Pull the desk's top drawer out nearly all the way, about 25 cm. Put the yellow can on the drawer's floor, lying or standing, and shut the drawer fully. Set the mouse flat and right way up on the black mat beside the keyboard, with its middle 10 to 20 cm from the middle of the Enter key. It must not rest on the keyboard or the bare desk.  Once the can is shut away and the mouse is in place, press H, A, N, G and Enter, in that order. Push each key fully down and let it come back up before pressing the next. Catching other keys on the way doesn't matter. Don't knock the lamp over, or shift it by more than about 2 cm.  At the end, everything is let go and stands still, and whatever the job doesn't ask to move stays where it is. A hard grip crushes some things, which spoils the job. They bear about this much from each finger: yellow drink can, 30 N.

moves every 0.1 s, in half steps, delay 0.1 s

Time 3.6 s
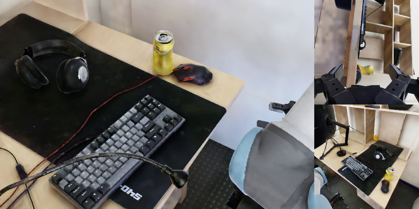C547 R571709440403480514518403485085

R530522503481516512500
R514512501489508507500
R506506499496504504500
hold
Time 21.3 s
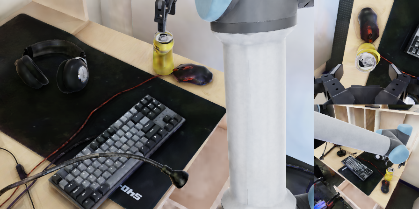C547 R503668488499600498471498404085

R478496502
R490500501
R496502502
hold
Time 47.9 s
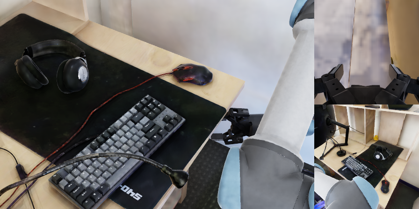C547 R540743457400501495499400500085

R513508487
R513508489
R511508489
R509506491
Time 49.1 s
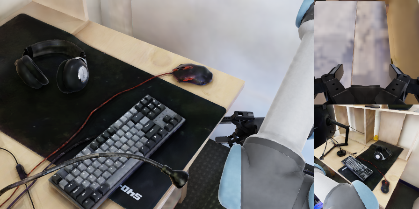C547 R543744455400501495499400500085

R507506493
R507506493
R507506493
R505506492
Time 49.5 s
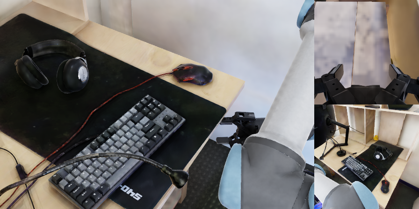C547 R544744455400501495499400500085

R503504494
R503504494
R500504496
R500504496
R500504496
R500502496
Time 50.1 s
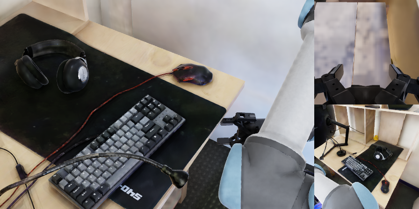C547 R545745454400500495500400500085

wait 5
R500496500504498498500
R499486492513492493500
R500472482526480487500
R501456468541466476500
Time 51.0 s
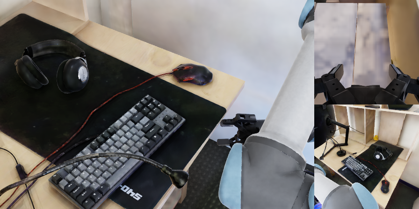C547 R545745453400501494499400499085

R506442456558452466500
R515434449571438455500
R530430447582428442500
R545430450590422431500
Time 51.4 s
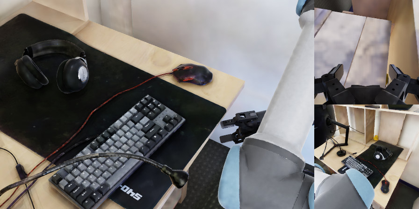C547 R545739448404516479489403477085

R564428460593418421500
R583422474596418411500
R599414492594422405500
R610400507593428401500
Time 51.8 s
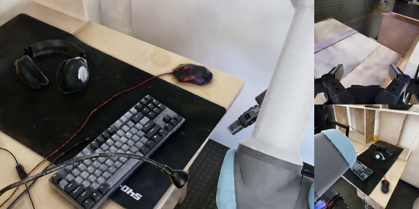C547 R552730443425555463476426437085

R614386522589436401500
R614374530582446404500
R605368533575456411500
R591370531566466422500
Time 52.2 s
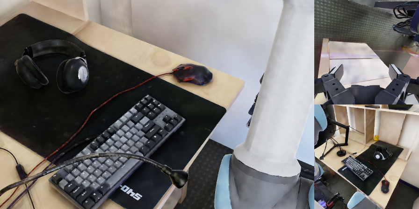C547 R567717444470593478476470408085

R574382526555474435500
R552406517539482452500
R531436511525490468500
R516460506516494482500
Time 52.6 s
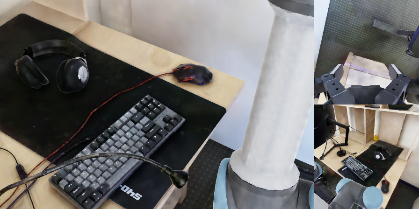C547 R575705447494600495481494402085

R506478505509496491500
R502486502504498496500
R500492502
R500494502
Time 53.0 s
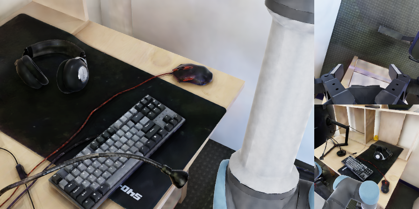C547 R577702447500600499483499402085

R498496502
hold
hold
hold
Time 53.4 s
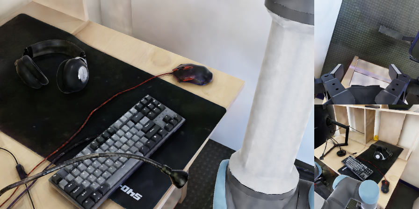C547 R577701448500600500483500401085

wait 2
R484496518
R437486564
R367472621
R282458665500498500500
R307464641
R254460640
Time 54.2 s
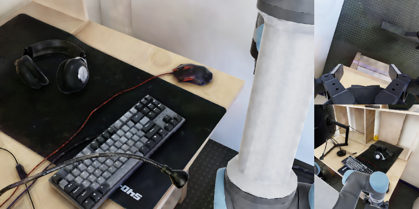C547 R564698460500600500483500401085

R313472595
R290472585
R317478564
R361484544
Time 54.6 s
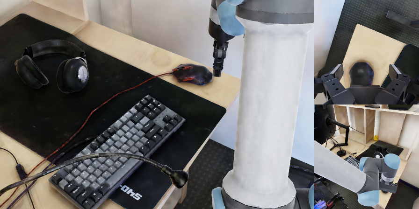C547 R538693474500600500484500401085

R407492527
R448498513
R475502506
R490504503
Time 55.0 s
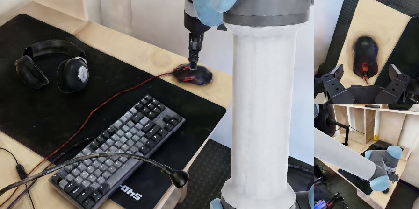C547 R525691478500600500484500401085

R498504502
hold
R504502498
R504500498
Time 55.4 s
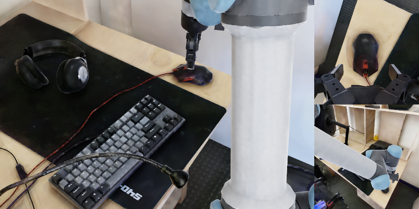C547 R524692478500600500484500401085

R504500498
R504500498
hold
hold
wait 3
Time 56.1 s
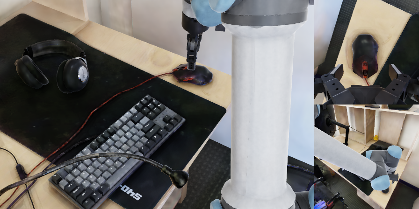C547 R524692478500600500484500401085

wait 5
R502512502
R504524502
R506534503
R506542501
R506548501
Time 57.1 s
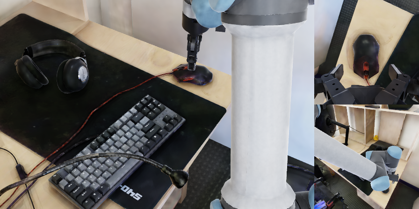C547 R524693478500600500484500401085

R506550501498502500500
R506552499
R504550498
R502548498
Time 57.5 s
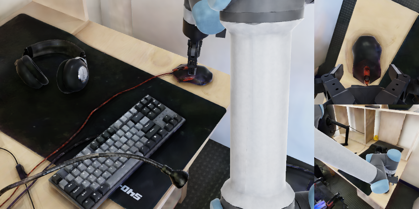C547 R525698479500600500484500401085

R502546498
R502542498
R502536496
R500532496
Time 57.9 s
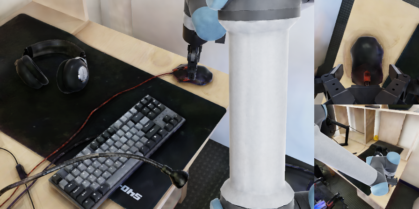C547 R525703479500600500483500401085

R500530496
R500530496
R500524496498500500460
R500520496498500500460
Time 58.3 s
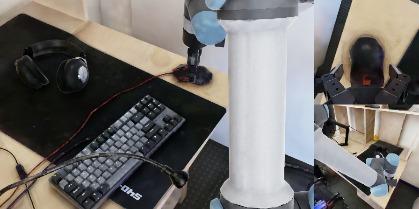C547 R525706479500600500483500401085

R500514498498500500460
R500512498
R500510498500500500460
R500508498500500500460
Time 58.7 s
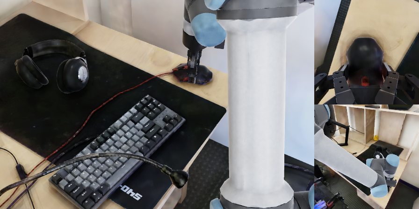C547 R525707479500600500483500401059

R500508498500500500460
R500508496498500500460
R500508496498500500460
R501508494
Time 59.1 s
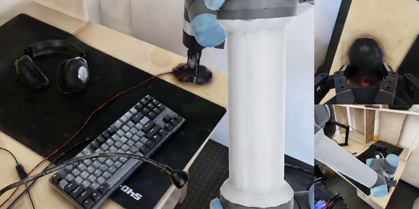C547 R525707479500600501483501401058

R501508494
R501508494
R501508494
R501496494
R501484494
R501472494
R500464496
R500468500
R500474502
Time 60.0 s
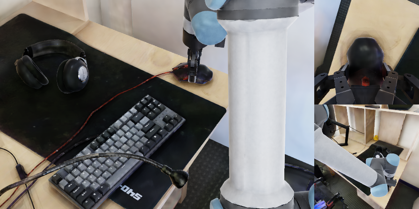C547 R525705478500600500483500401057

R500482502
R500488502
R500490502
R500492502
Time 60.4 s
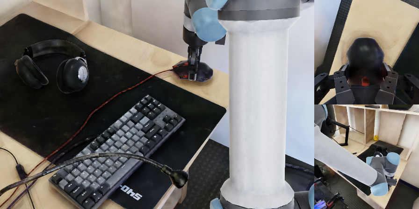C547 R525703478500600499483499401057

R500494502
hold
hold
hold
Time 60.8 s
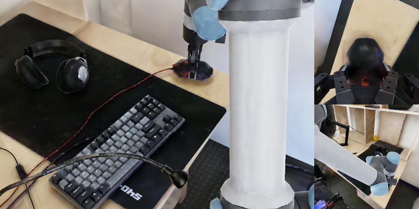C547 R525702478500600500483500401057

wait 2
R497502488500506500490
R494502477500510500490
R492502465500516500490
R488502457500518500490
R487502452500520500490
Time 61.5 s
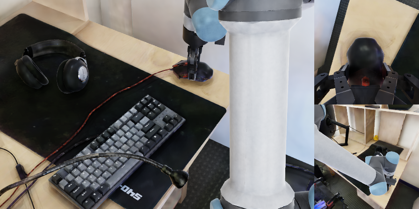C547 R525702476500600500479500402057

R487500454500520500490
R485500454500520500490
R485500452500520500490
R485502452500520500490
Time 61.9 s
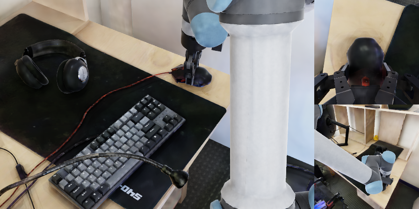C547 R524702471500600500471500404057

R485502450500520500490
R485502450500520500490
R485502452500520500490
R485502452500520500490
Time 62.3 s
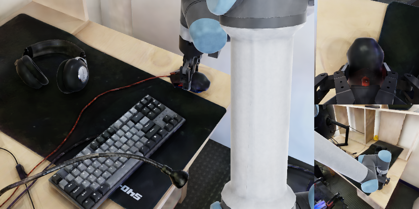C547 R522702466500600500463500407057

R485502452500520500490
R485502450500520500490
R485502448500520500490
R485500448500520500490
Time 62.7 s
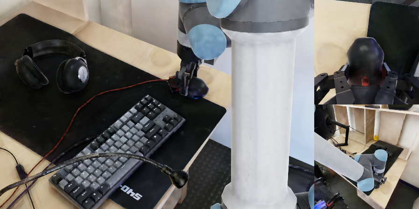C547 R521702460500600500455500410057

R485500452500518500490
R485502452500518500490
R487506454500518500490
R488516461500516500490
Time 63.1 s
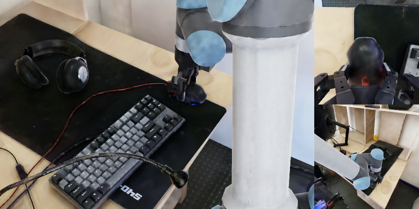C547 R519702455500600500448500414057

R490524465500514500490
R493530475500510500490
R494532483
R497526490
